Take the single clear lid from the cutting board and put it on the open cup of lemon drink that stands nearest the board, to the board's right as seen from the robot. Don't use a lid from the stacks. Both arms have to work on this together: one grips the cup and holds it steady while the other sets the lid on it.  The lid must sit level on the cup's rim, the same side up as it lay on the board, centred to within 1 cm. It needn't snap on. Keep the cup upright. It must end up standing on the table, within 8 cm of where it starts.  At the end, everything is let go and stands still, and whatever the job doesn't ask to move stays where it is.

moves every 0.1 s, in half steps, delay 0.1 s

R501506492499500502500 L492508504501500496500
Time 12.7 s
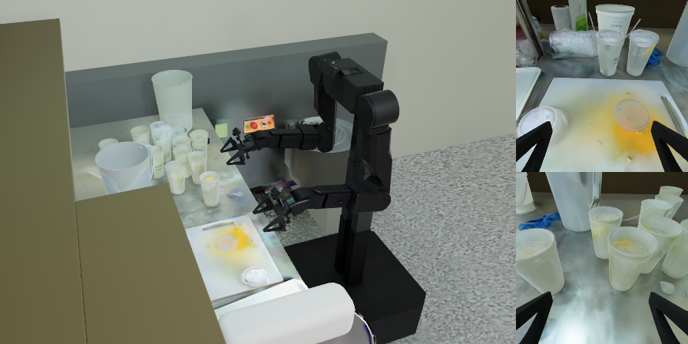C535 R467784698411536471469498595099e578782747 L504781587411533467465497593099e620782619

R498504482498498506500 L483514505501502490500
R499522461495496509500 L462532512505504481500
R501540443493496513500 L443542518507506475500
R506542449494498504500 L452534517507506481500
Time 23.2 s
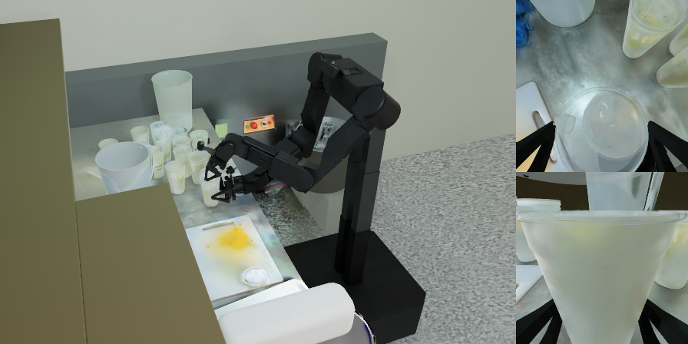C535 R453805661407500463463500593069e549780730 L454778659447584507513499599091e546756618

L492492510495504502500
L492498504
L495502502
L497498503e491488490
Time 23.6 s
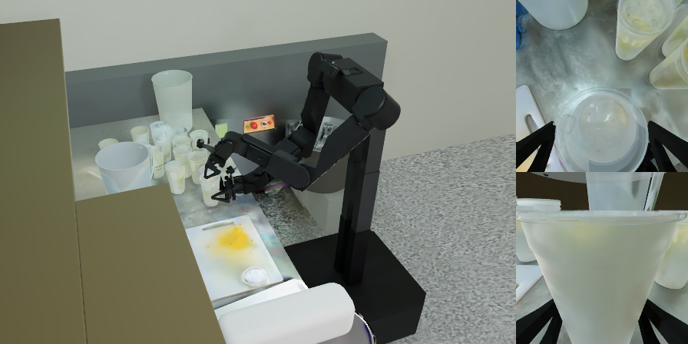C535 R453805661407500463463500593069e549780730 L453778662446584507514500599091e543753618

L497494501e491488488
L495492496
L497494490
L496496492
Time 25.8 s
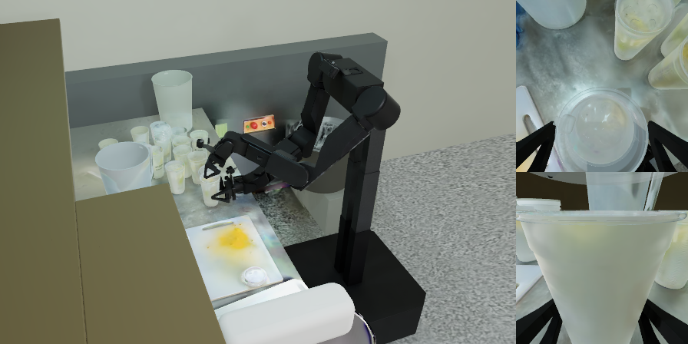C535 R453805661407500463463500593069e549780730 L453778663447584508514500599091e542752617

hold
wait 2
L501504498
L503510499
L505520498
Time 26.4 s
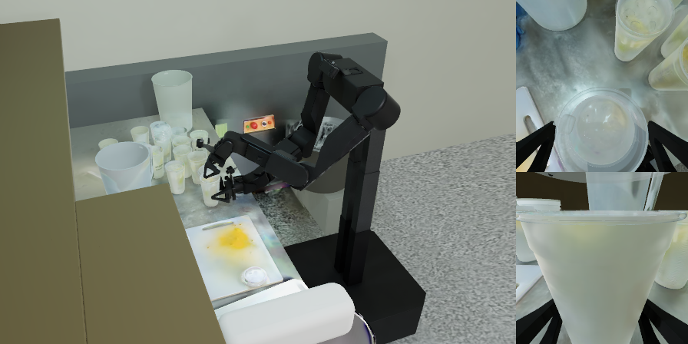C535 R453805661407500463463500593069e549780730 L453778663446584508514500599091e542752616

L507526498e502500488
L509528499e501496485
L508528494
L501520496
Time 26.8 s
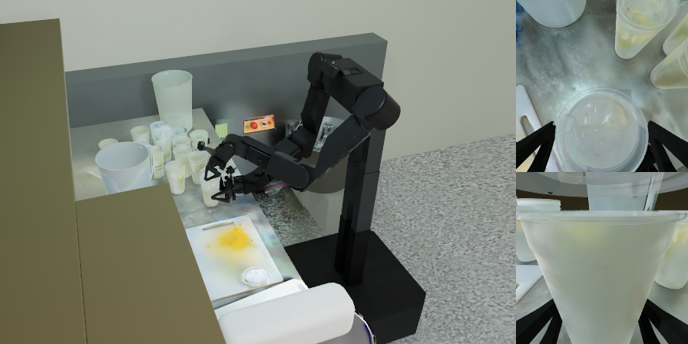C535 R453805661407500463463500593069e549780730 L453781663446583508515500599091e542752615

L503520499
L504522499
L506524500
L506522502e496494492
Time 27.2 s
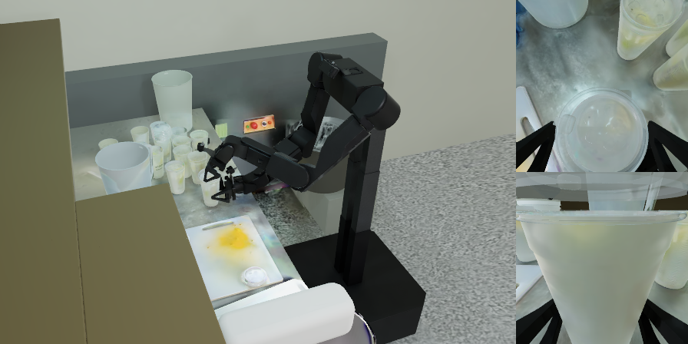C535 R453805661407500463463500593069e549780730 L453782662445583507514501599091e542752615

L508522503e495492490
L503514492
L503512492
L502512494
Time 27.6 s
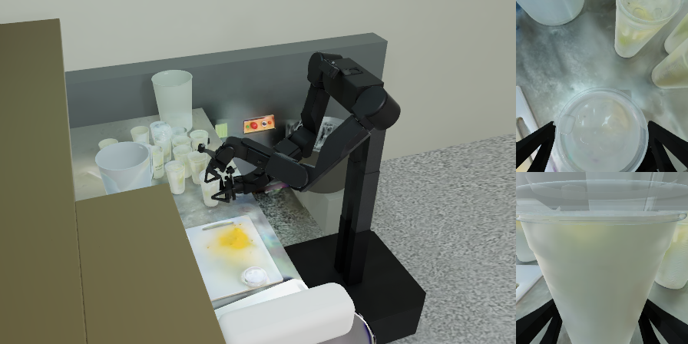C535 R453805661407500463463500593069e549780730 L453784663445583508515500599091e542751614

L501510496
L503510499
L503508499
L503508499
L503508499
L503508499
L503508499
L503508499
L503506499
L501506498
L501506498
L501506498
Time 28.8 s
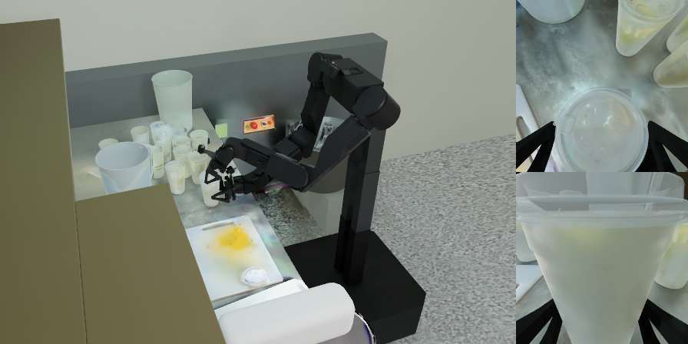C535 R453805661407500463463500593069e549780730 L454785662446584508515500599091e542751613

L503504499
L503504499
L501504498
L501504498
L501504498
L501504498
L501504498
L501504498
L501504498
hold
L501504498500500500514
L501502498500500500509
L500500500500500500507
L501494503
L501496504
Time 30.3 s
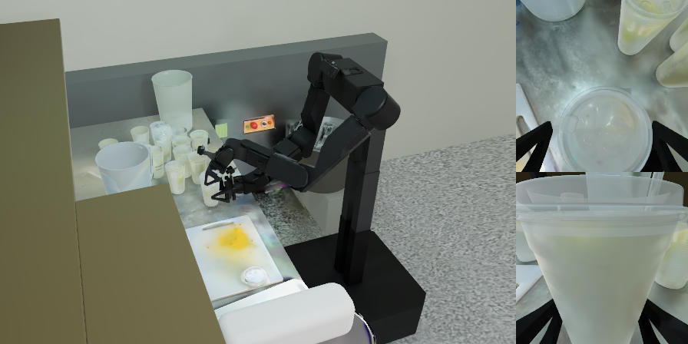C535 R453805661407500463463500593069e549780730 L453786662446584507514500599099e542751613

L501494504
L501494504
L499494504
L499494504
L501494504
L501496504
L501494504
L501494504
L501494504
L501494504
L501494504
L499494504
L501494504
L501496504
L499494504
L499496502
L501496504
L501496504
L501494504
L501494504
L499496502
L499496502
L499496502
L501496504
L501496504
L501494504
R500500500500500500531 L501488504
R500500500500500500531 L500482506
R509498503500500500520 L500466506
R517496506 L499448508
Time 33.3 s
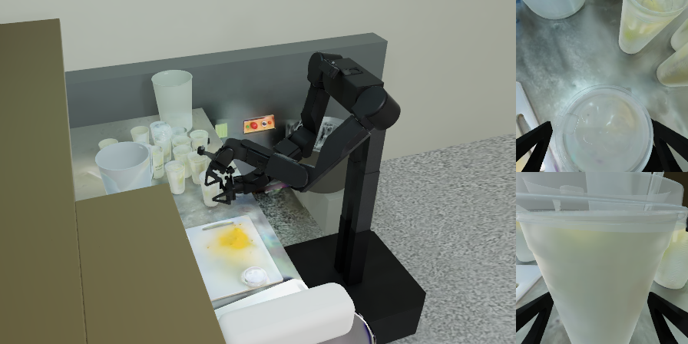C535 R453805661407501463463500593098e550780730 L454786662448585507514500599099e542750613

R538484514 L503426497500502506500
R558488523 L511418487500502506500e491474461
R548494519 L508438490501504509500e492476463
R536486517 L514454490499506508500
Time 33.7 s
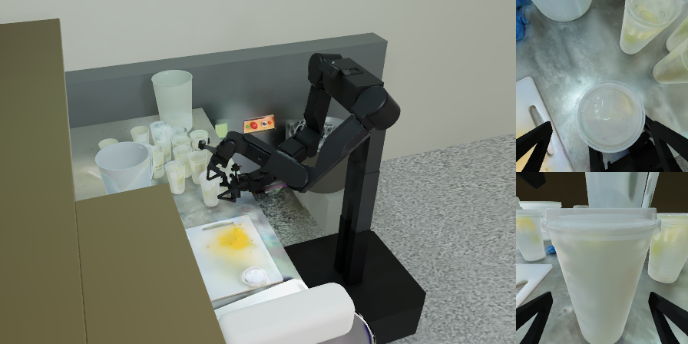C535 R459803664407501463463501593099e555781733 L456776659448585506512500599099e541748609

R531476513 L526468492
R537478515 L527470490501504504500
R535488515 L522476491
R528488512 L518480496e504488472
